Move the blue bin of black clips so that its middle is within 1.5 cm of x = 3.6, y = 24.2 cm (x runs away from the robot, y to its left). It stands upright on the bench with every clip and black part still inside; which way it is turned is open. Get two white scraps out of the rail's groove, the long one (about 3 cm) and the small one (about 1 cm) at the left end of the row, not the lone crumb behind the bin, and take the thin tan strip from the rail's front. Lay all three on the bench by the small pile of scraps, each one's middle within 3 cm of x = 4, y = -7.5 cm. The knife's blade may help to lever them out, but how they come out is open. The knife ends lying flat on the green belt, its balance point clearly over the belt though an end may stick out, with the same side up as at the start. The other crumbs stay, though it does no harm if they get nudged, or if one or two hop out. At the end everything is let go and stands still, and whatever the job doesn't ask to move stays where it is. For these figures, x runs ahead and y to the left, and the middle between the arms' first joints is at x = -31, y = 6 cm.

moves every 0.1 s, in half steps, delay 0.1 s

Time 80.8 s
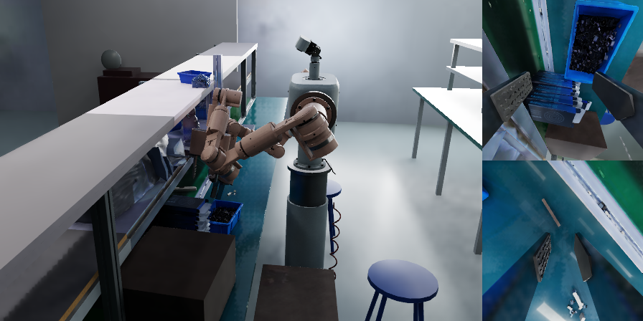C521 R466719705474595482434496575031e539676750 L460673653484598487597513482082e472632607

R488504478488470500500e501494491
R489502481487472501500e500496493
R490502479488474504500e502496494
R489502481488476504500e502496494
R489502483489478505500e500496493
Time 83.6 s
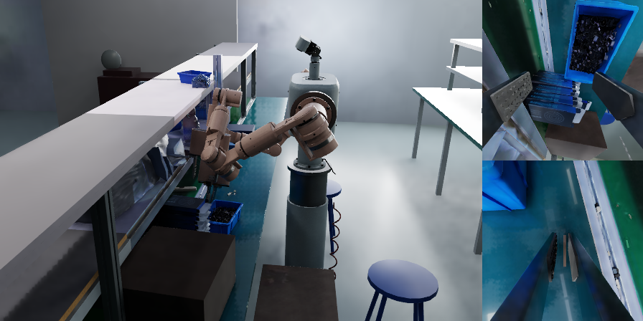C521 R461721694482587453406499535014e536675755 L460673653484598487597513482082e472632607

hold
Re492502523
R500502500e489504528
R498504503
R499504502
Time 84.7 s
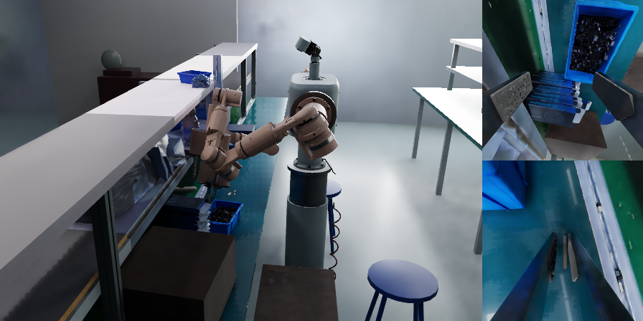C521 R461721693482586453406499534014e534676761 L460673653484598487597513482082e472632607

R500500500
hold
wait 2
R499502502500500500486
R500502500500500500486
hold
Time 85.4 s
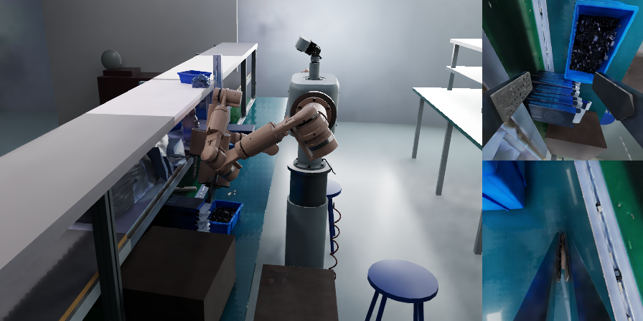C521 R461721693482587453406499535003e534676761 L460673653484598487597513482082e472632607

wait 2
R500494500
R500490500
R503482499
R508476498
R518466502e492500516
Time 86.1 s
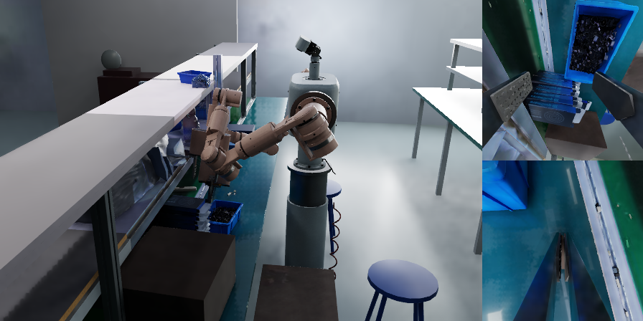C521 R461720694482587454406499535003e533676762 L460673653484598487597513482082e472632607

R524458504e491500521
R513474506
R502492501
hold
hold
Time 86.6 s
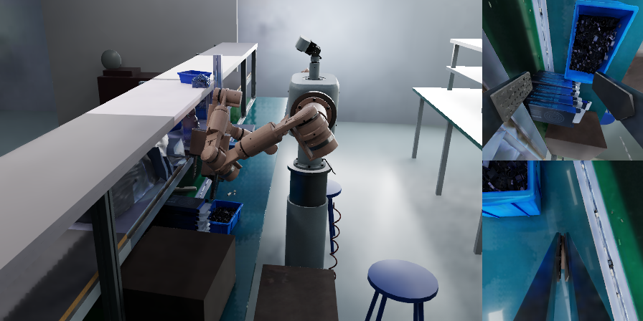C521 R464713694482587453406499535003e533676765 L460673653484598487597513482082e472632607

hold
R503500517498502499498e508508510
R512500563497508498498e526522534
R524500614496516499498e548538558
R534504642500520500498e561542571
R539508638504518501498e560534566
R530508596504512501498e543522545
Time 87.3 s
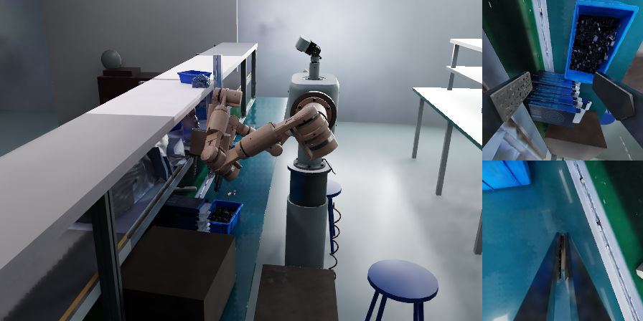C521 R469712718477586455411499545003e541682774 L460673653484598487597513482082e472632607

R514504540e518508519
R504502508
hold
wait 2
R515514510e521508511
R547540533e562524529
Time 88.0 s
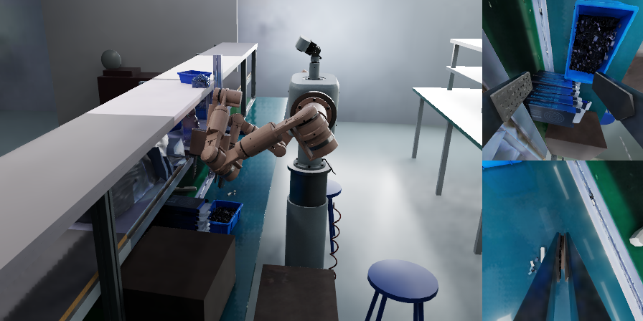C521 R473713727475586457412499548003e546685780 L460673653484598487597513482082e472632607

R557546540e573526531
R533528522e541512517
R508508505
hold
hold
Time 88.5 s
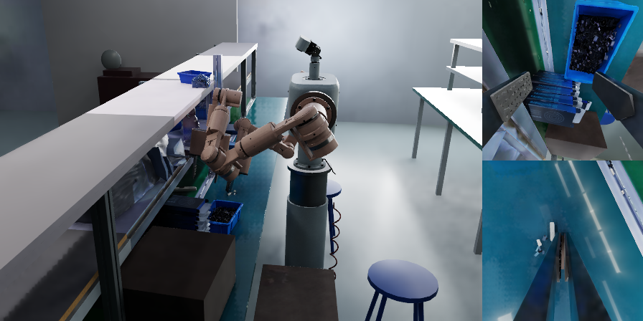C521 R481720732476587457412499548003e556688784 L460673653484598487597513482082e472632607

hold
R500500500500500500514
R500500500500500500507
hold
hold
hold
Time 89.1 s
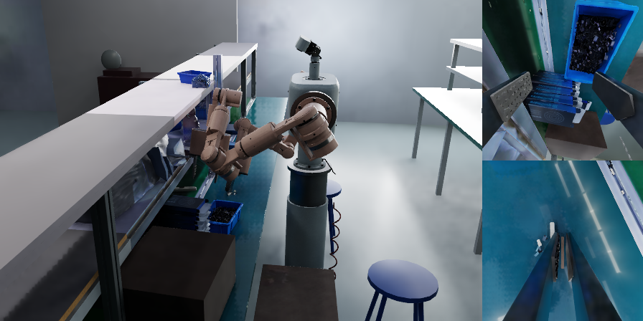C521 R481720732476587457412499548008e556688784 L460673653484598487597513482082e472632607

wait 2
R500488500
R500476500
R492458490
R487442477
R489462483
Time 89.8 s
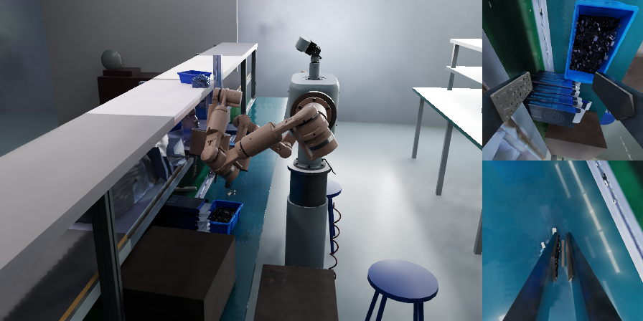C521 R481714730476587457412500548008e553687783 L460673653484598487597513482082e472632607

R496488495
hold
hold
hold
R499480494500500500540
R498458489500500500540
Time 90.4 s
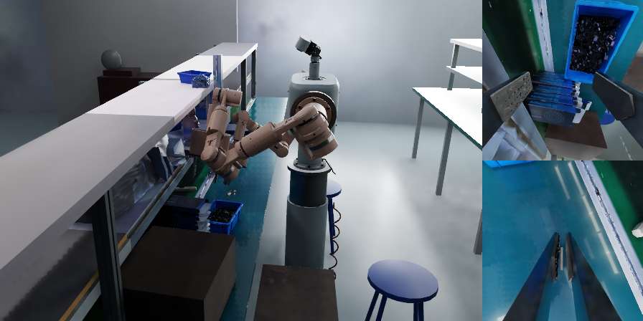C521 R480710729476587457412499548021e548685781 L460673653484598487597513482082e472632607

R495446485499500502540
R495444485499498502535
R497468491500498500516
R498490496
hold
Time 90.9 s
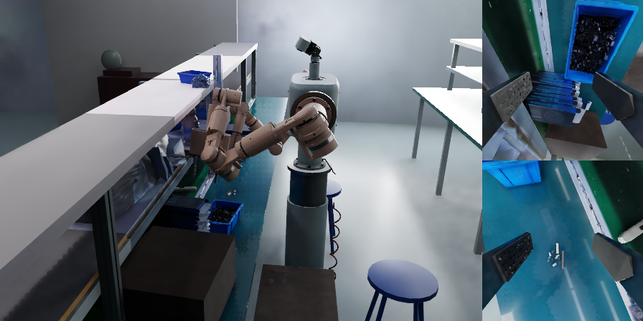C521 R479699726475586456412499548082e540682778 L460673653484598487597513482082e472632607

hold
hold
hold
hold
hold
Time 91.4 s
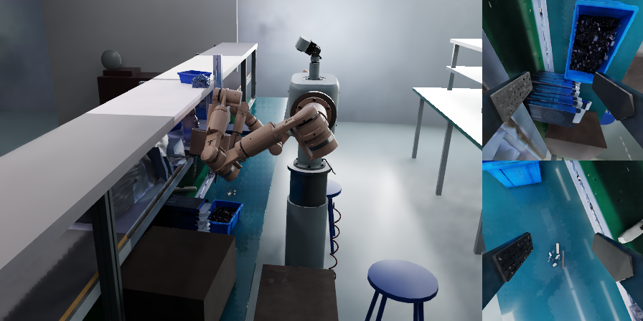C521 R479699726475587456412499548082e540682778 L460673653484598487597513482082e472632607

hold
hold
hold
hold
hold
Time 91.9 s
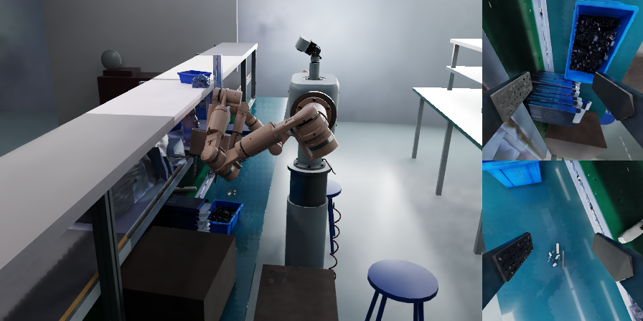C521 R479699726475587456412499548082e540682778 L460673653484598487597513482082e472632607

hold
hold
hold
hold
hold
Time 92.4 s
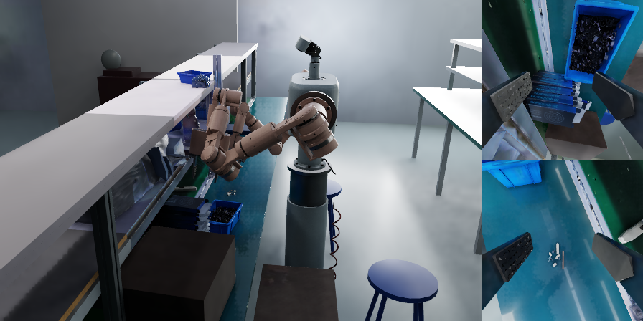C521 R479699726475587456412499548082e540682778 L460673653484598487597513482082e472632607

done
